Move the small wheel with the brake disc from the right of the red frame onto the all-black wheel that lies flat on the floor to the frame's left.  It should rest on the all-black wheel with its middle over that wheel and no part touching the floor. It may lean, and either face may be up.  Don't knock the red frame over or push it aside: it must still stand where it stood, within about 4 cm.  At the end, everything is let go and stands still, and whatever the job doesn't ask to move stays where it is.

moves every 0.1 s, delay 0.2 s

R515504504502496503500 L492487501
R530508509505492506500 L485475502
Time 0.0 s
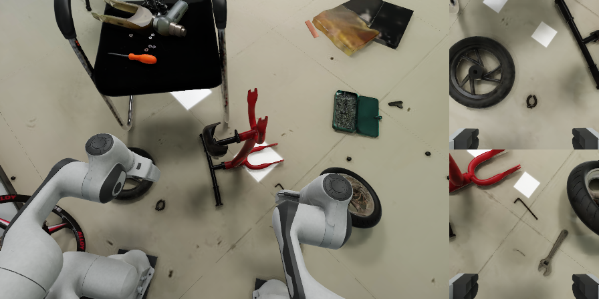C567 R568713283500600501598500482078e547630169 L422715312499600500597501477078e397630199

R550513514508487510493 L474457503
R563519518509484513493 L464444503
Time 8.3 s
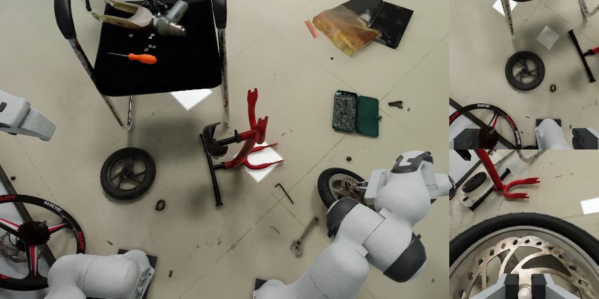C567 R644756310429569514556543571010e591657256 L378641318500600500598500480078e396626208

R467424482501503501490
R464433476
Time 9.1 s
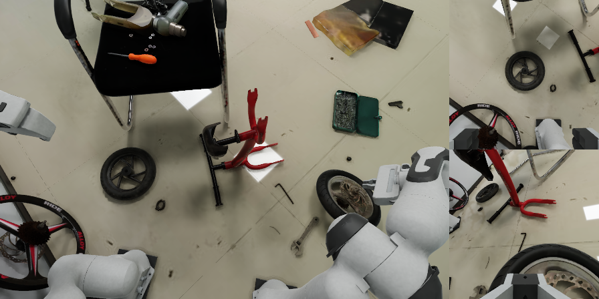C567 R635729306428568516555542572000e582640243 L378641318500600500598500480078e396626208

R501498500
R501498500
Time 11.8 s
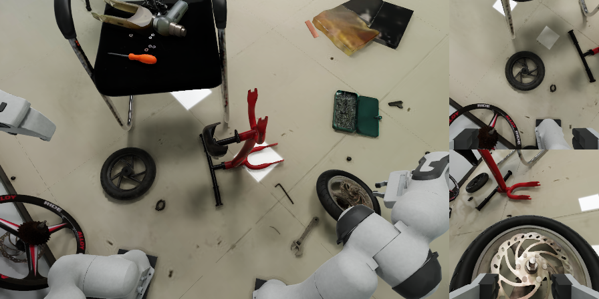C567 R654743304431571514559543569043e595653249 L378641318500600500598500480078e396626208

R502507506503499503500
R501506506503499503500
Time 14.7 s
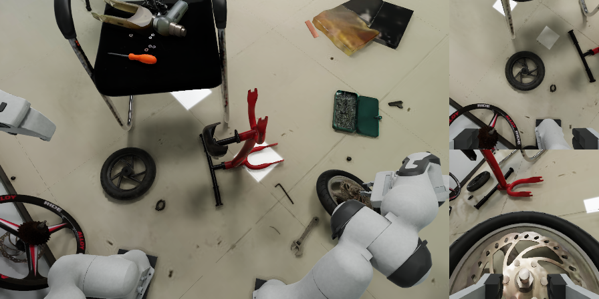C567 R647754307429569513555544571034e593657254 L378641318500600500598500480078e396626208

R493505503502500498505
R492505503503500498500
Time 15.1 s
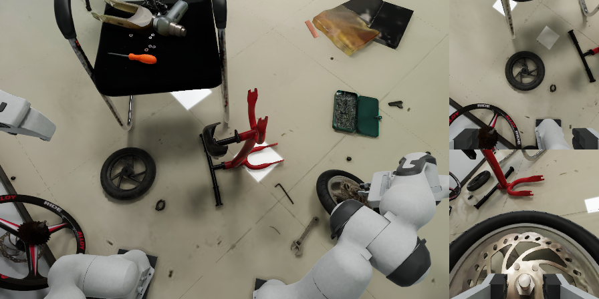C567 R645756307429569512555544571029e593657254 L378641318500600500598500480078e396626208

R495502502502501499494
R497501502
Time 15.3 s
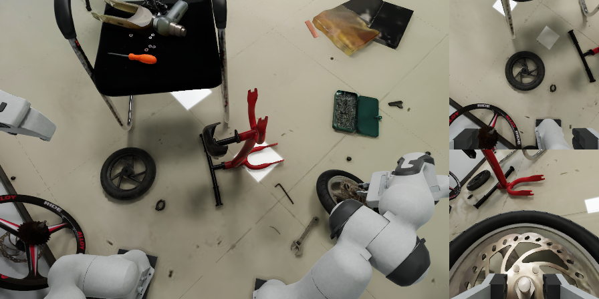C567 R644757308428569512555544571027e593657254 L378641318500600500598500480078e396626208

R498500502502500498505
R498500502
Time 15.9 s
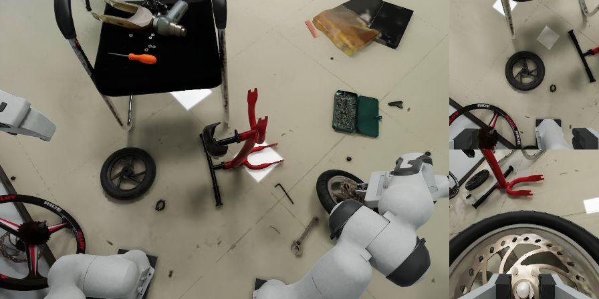C567 R644757308429569513555543571022e592656254 L378641318500600500598500480078e396626208

hold
R502501499
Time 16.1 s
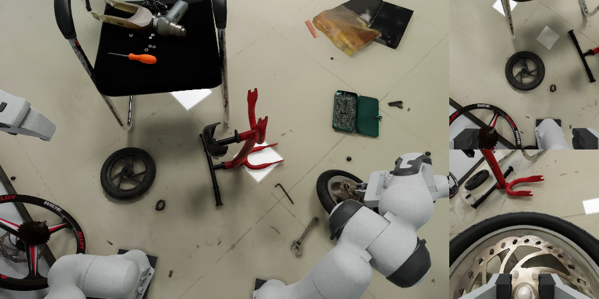C567 R643757308429569514555542572014e592655254 L378641318500600500598500480078e396626208

R502501499
R502501499
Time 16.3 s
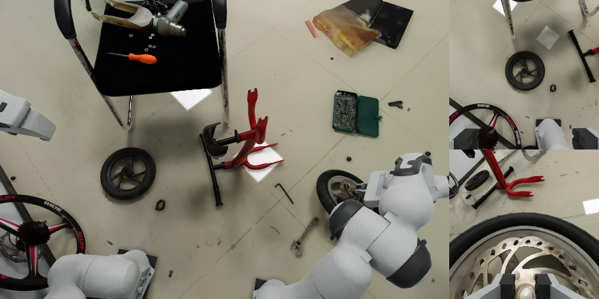C567 R643757308429569514555542572016e592655253 L378641318500600500598500480078e396626208

hold
hold
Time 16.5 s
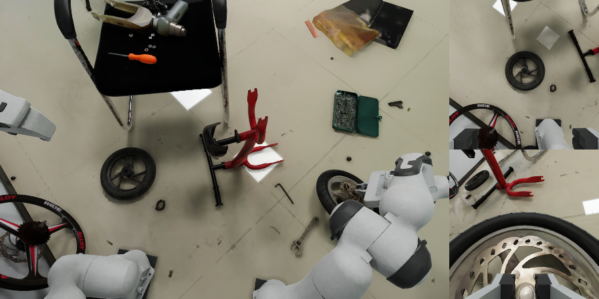C567 R643757308429569514556542572016e592655253 L378641318500600500598500480078e396626208

hold
hold
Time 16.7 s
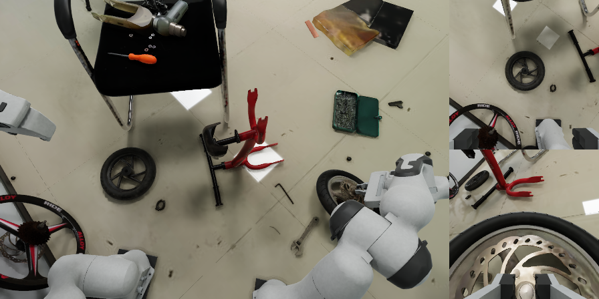C567 R643757308429569514556542571016e592655253 L378641318500600500598500480078e396626208

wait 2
R501500500500500499494
R501500500500500499494
hold
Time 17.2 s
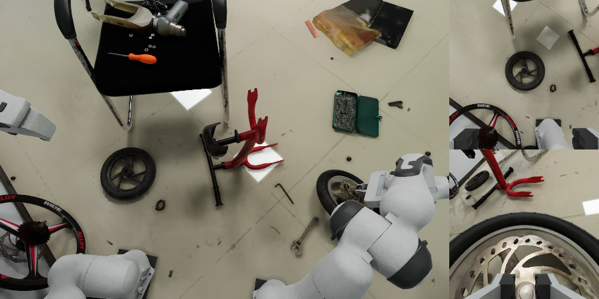C567 R643757308429569514556542572015e592655253 L378641318500600500598500480078e396626208

hold
hold
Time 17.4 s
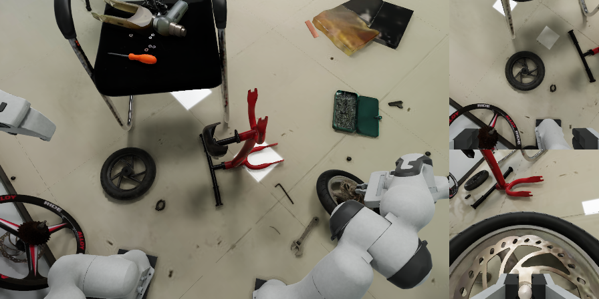C567 R643757308429569514556542572010e592655253 L378641318500600500598500480078e396626208

hold
R500500500500500500490
R500500500500500500490
R500500500500500500490
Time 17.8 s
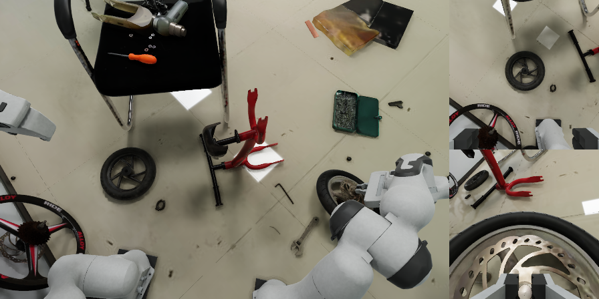C567 R643757308429569514556542572010e592655253 L378641318500600500598500480078e396626208

hold
hold
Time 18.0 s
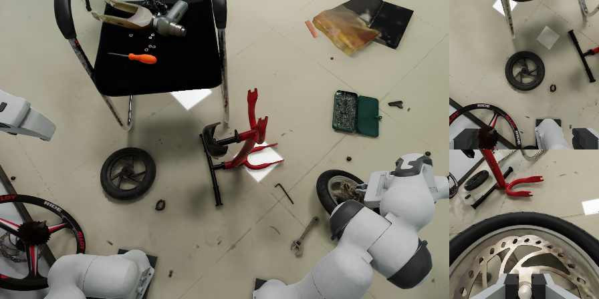C567 R643757308429569514556542572010e592655253 L378641318500600500598500480078e396626208

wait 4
R500491500
R499482499
R494465496
R490449494
R480432489
R470419485
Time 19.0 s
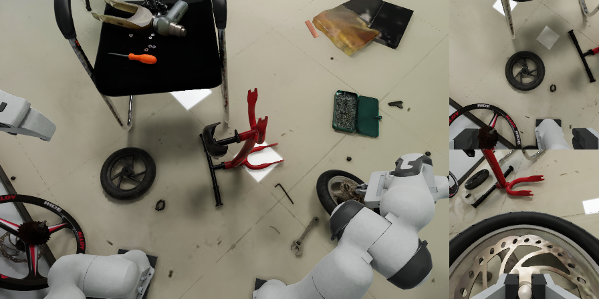C567 R643756307430570513555542572010e591654252 L378641318500600500598500480078e396626208

R471429487500502502490
R467432485500503503490
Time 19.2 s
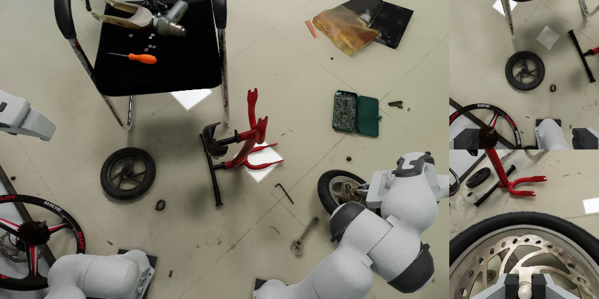C567 R643751306431571512555541573010e590651251 L378641318500600500598500480078e396626208

R466438484499503504490
R473452487498504504490
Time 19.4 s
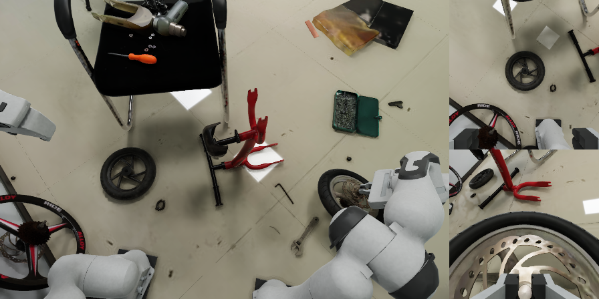C567 R639741304431572513555539574010e586644245 L378641318500600500598500480078e396626208

R480462491498504504490
R487471495499504503490
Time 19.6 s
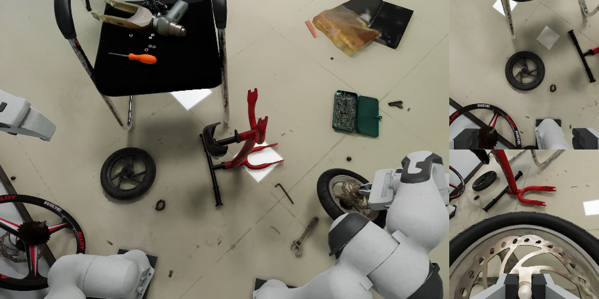C567 R635737302431571513555540574010e583640242 L378641318500600500598500480078e396626208

R492476498499503503490
R494478500498503502490
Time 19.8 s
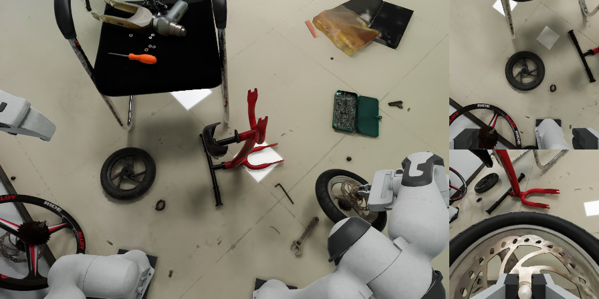C567 R634735302431571513555540574010e582639240 L378641318500600500598500480078e396626208

R495477501499503502490
R496477501499502502490
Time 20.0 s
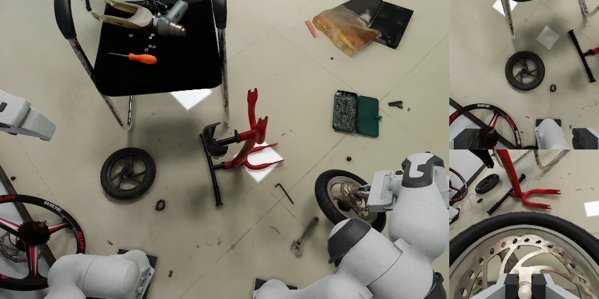C567 R633735301430571513555541573010e582638239 L378641318500600500598500480078e396626208

R496480500
R497486499
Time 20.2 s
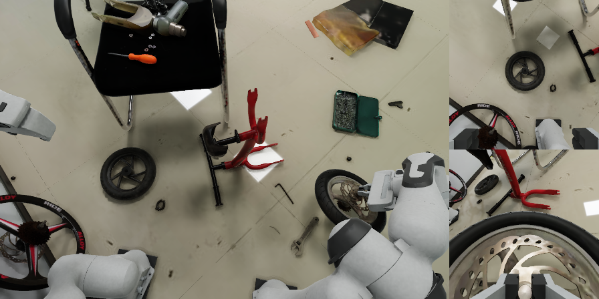C567 R633733301430570514556541572010e581637239 L378641318500600500598500480078e396626208

R499495499
R500502500
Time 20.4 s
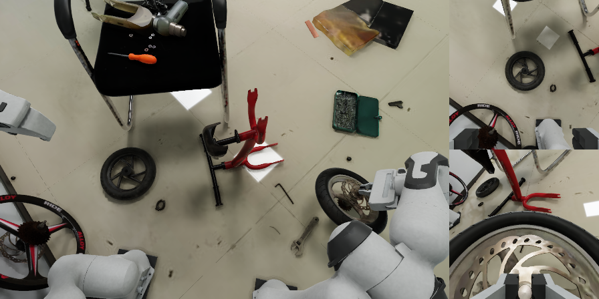C567 R632730301430570514556541572010e580636237 L378641318500600500598500480078e396626208

R501506500
R501507501
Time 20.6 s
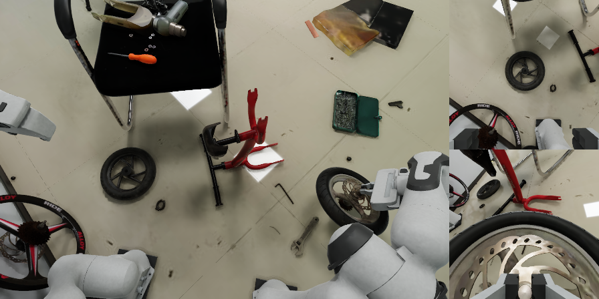C567 R632728301430570514556542572010e580636236 L378641318500600500598500480078e396626208

R501506501
R502505502
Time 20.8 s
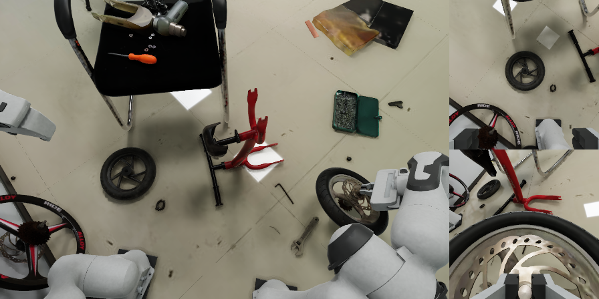C567 R631728301429569514556542572010e580636236 L378641318500600500598500480078e396626208

R502504503
R502502503
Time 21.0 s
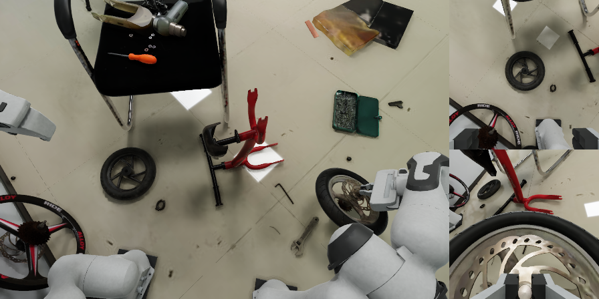C567 R631729301429569514556542571010e580636237 L378641318500600500598500480078e396626208

R502501503
R503500503
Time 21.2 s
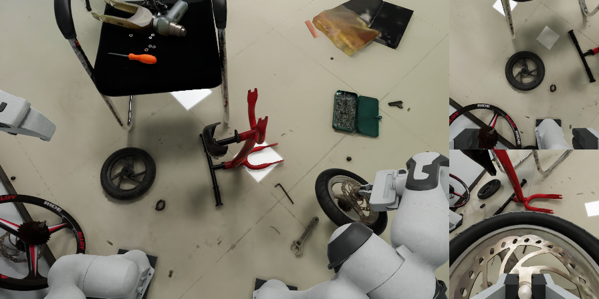C567 R631729301429569513555543571010e580636237 L378641318500600500598500480078e396626208

R503499503
R503499503
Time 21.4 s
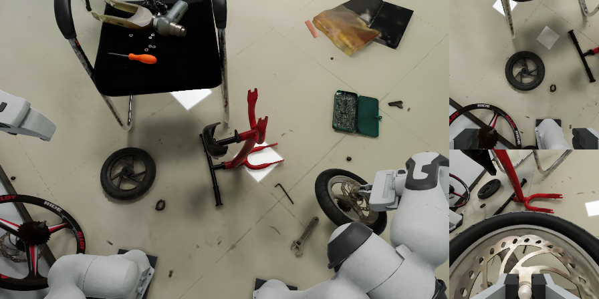C567 R631729301429569513555543571010e580636237 L378641318500600500598500480078e396626208

R502500502
R502501501
hold
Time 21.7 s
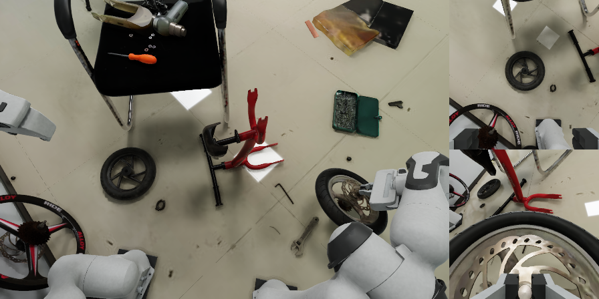C567 R632729301429569513556543571010e580636237 L378641318500600500598500480078e396626208

hold
hold
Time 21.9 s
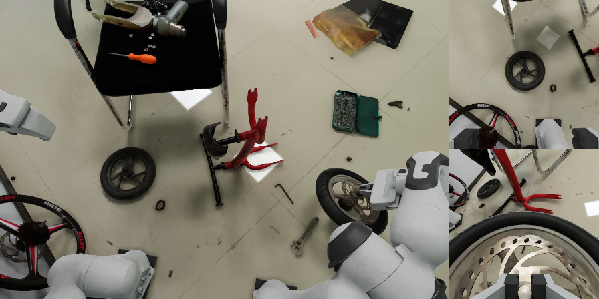C567 R632729301429570513555542572010e580636237 L378641318500600500598500480078e396626208

hold
hold
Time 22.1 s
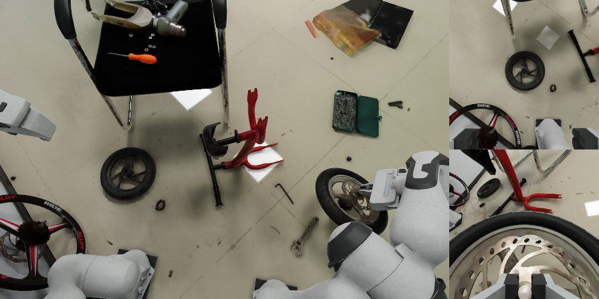C567 R632730301429570513555542572010e580637238 L378641318500600500598500480078e396626208

hold
hold
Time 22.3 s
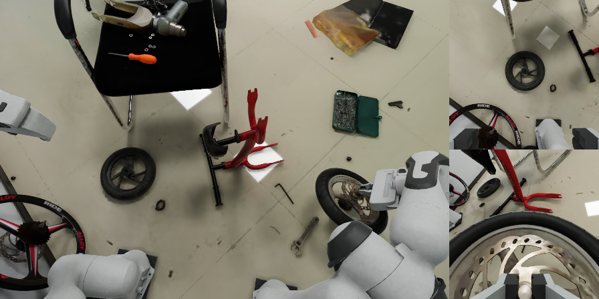C567 R632730301429570513555542572010e580637238 L378641318500600500598500480078e396626208

R485497497
R470495494
R470495494
R458492489
R450490485
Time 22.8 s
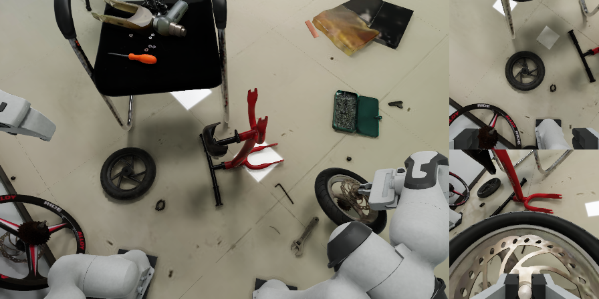C567 R630730302429569513555542572010e580636237 L378641318500600500598500480078e396626208

R444488482
R453489483
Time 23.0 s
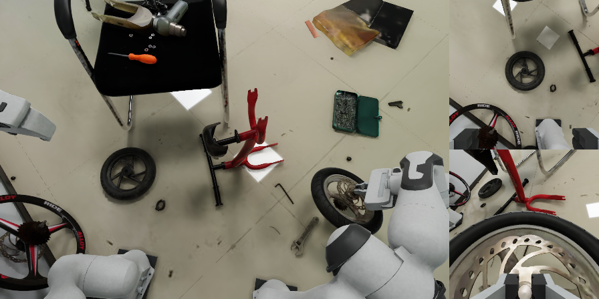C567 R625730302429569513554541573010e577634234 L378641318500600500598500480078e396626208

R451488482498501500490
R450488481
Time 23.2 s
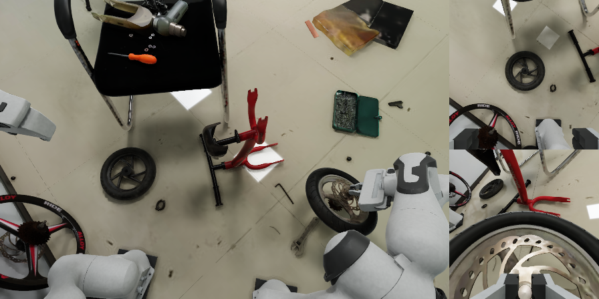C567 R620729301429569514554541573010e575632232 L378641318500600500598500480078e396626208

R446489481
R454491483
